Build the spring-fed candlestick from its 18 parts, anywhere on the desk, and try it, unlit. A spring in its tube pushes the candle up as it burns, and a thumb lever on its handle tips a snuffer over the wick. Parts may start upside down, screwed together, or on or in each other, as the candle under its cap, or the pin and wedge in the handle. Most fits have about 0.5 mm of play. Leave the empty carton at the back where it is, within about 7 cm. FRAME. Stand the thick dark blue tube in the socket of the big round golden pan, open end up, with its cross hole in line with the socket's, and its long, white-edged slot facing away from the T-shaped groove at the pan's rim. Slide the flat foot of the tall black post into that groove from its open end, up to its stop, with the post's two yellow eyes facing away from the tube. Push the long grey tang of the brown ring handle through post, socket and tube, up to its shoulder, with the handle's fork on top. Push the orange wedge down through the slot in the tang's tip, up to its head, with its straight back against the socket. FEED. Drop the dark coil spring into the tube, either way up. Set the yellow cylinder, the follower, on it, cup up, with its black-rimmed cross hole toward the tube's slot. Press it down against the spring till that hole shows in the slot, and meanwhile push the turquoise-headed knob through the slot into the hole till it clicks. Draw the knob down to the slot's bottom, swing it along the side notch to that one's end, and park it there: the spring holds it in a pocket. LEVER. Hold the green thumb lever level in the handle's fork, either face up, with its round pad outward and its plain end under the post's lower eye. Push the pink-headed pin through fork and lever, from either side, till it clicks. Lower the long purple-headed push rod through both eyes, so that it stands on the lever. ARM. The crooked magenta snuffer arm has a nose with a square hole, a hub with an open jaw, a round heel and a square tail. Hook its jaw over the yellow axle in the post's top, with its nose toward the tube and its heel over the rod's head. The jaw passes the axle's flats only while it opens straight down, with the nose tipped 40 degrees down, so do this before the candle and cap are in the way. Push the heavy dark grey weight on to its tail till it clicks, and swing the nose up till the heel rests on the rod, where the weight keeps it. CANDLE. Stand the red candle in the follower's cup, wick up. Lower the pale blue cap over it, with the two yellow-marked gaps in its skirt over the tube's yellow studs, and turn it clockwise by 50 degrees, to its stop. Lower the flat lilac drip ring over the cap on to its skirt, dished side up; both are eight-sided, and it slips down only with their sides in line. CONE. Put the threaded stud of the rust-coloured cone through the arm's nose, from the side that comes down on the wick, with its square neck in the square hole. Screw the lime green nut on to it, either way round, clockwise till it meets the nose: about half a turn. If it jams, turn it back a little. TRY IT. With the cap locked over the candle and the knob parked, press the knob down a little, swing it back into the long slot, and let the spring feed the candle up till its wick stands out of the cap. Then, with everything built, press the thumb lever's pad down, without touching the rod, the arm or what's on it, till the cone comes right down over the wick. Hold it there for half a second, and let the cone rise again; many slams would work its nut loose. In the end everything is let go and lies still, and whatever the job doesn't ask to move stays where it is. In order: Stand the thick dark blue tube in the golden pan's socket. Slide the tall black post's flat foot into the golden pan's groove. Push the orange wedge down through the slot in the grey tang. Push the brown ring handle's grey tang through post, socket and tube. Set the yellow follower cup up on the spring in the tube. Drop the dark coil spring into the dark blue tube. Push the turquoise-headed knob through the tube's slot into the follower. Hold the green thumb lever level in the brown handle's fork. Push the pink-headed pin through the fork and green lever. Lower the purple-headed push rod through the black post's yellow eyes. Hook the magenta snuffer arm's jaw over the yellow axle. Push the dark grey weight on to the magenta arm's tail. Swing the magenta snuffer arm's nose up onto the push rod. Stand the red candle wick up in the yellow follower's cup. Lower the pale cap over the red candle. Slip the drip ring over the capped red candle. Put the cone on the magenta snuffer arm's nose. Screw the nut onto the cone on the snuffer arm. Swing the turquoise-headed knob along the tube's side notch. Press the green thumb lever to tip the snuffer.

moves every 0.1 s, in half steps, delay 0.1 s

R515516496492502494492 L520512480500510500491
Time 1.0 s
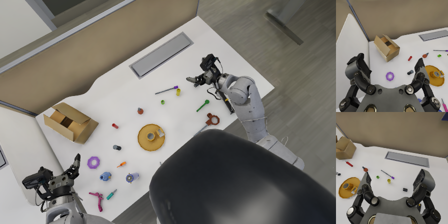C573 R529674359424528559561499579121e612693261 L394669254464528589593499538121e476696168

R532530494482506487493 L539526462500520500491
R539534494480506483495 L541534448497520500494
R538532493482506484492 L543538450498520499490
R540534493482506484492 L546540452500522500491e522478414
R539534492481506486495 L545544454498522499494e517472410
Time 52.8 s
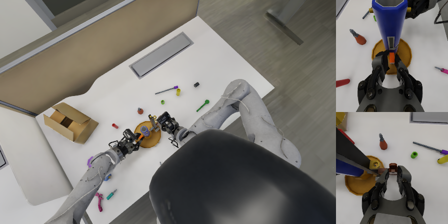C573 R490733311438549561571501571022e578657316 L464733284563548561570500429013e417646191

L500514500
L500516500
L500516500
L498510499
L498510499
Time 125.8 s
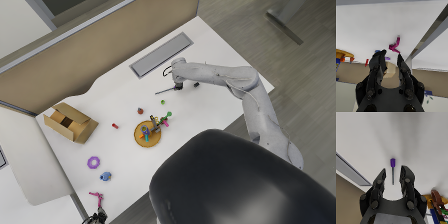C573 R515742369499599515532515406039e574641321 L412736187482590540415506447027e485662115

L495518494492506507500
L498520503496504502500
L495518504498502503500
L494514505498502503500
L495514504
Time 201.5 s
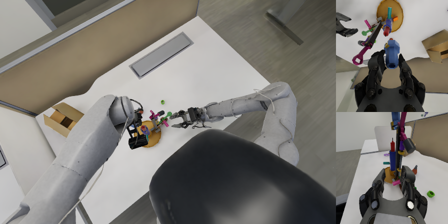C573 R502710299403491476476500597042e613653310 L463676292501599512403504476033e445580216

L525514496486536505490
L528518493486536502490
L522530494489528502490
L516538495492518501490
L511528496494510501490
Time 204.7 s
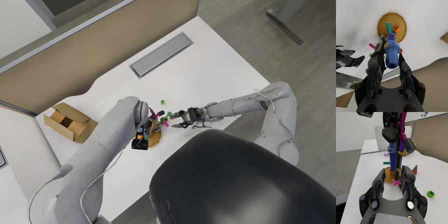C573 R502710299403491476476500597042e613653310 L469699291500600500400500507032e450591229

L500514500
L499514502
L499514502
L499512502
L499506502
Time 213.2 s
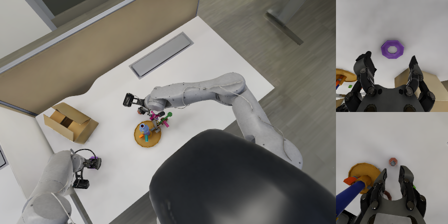C573 R459731326451586513524499597034e563648317 L391743248500600499400500505093e422616212

L501500506
L502500504
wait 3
L502514501
L500526503
L500526500
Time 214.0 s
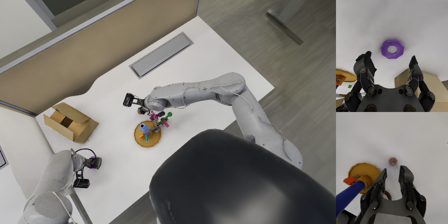C573 R459731327451586513524499597034e563648317 L391745248500600500400500505093e422618212

L500520500
L499518502
L499516502
L500516500
L500514500
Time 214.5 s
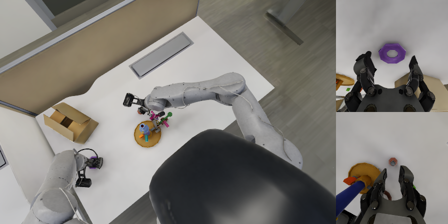C573 R459731327451586513524499597034e563648317 L391750249500600500400500505093e423622214

L500514500
L499512502
L500506500500498500460
L500502500500498500460
L498500499500500500465
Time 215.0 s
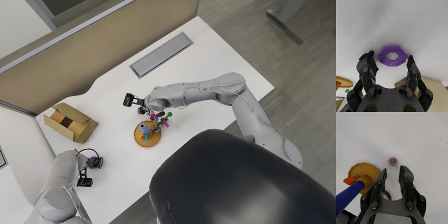C573 R459731327451586513524499597034e563648317 L391752249501600500400501505069e423624214

L496498495500500500477
L495498496500500500477
L495498496500500500477
L497500498
L497500498
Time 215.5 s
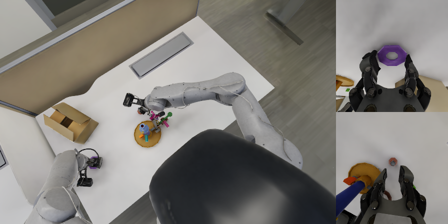C573 R459731327451586513524499597034e563648317 L391752249501600500400501505070e423624214

L495498496
L495498496
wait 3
L505464504
L512426507
L527406520
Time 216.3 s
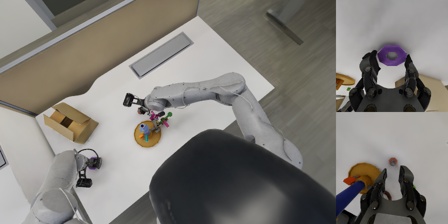C573 R459731327451586513524499597034e563648317 L392745249501600500400501505070e423618213

L542408527500502500490
L558412533
L564414538502504501490
L572416541502506501490
L573418543
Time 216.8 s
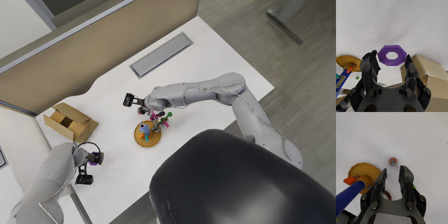C573 R459731327451586513524499597034e563648317 L405723256500600500400500506070e427599211

L575420544501506498490e526446492
L575424544501506498490e526452492
L578428546503506500490
L582430547502506501490
L585436547
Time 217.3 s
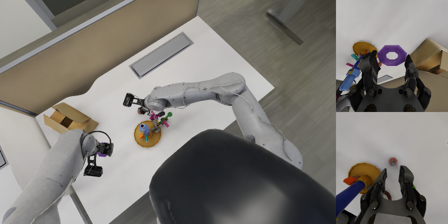C573 R459731327451586513524499597034e563648317 L424705267501600500400501510070e435587211

L587440548500506500490
L579452542500506500490
L568464536500506500490
L563470533e518494513
L537482520e508498506
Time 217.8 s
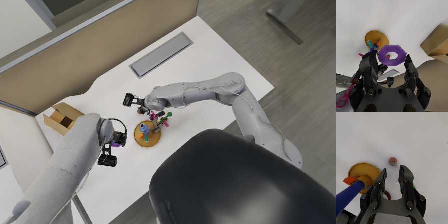C573 R459731327451586513524499597034e563648317 L442693276500600499401500513070e443581215

L542484524503504500490
L552484527
L566478535500504500490
L539486524
L539492524
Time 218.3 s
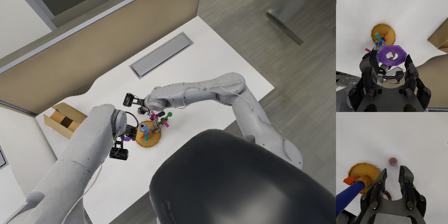C573 R459731327451586513524499597034e563648317 L454689283501600500401501516070e448580219

L546494525500502500490
L554496525
L540496520500504500490
L528498513
L522506511
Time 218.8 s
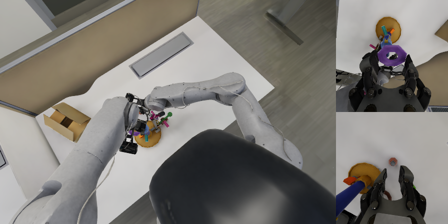C573 R459731327451586513524499597034e563648317 L463688288500600501402500517070e452581223

L520512510
L520512507
L515510506e497514510
L514510508e496512509
L515510506
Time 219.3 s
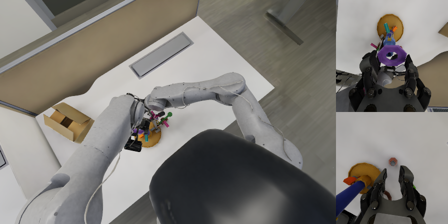C573 R459731327451586513524499597034e563648317 L467690290500600501402500517070e453582225

L514510505
L512508504
L508504503
L506502502
L504502501
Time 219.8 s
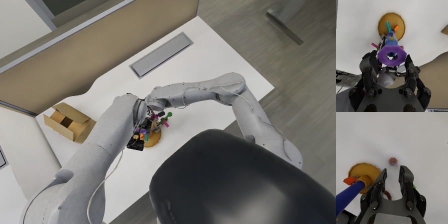C573 R459731327451586513524499597034e563648317 L468691291500600500402500518070e453584227

L504502501
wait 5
L502502504
L504502508502498497490
L504502505
hold
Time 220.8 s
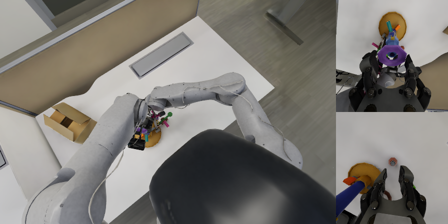C573 R459731327451586513524499597034e563647317 L469692291502600501401502517070e453585227

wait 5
L500498503
hold
L499504502
L499510502
L499514502
L499516502
L499516502
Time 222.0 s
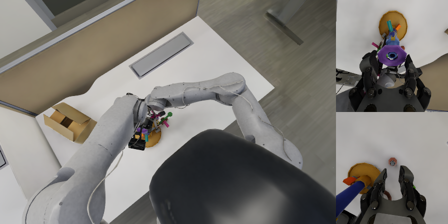C573 R459731327451586513524499597034e563647317 L469694291502600501401502517070e453586228

L497516500
L497516500
L498516499
L498516499
L498518499
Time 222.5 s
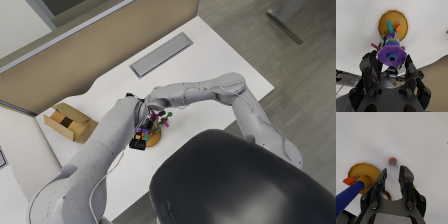C573 R459731327451586513524499597034e563647317 L469698292502600502401502517070e453587229

L498514499
L498514499
L498514499
L498516499
L500518497
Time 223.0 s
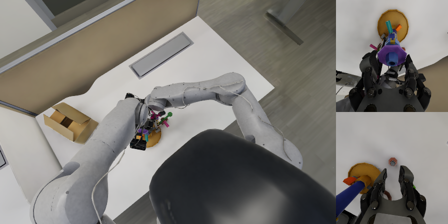C573 R459731327451586513524499597034e563647317 L469701292502600502401502516070e453589230

L500518497
L500518497
L500518497
L501518496
L499518494
